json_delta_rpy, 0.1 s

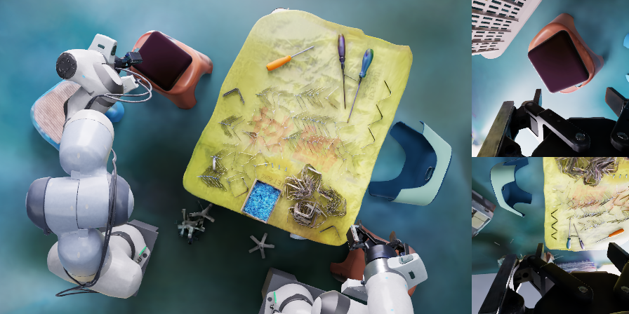R 356 -350 404, 48 1 -87, -1 100 1, 88. L 573 478 65, 25 -18 -95, -63 71 -31, 88. Camera 410 51 1592, 0 0 -100, 33 -94 0

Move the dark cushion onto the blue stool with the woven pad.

{"left": {"position": {"x": 1.9, "y": 1.4, "z": -3.0}, "rotation": {"roll": -0.1, "pitch": 0.0, "yaw": 0.5}}}
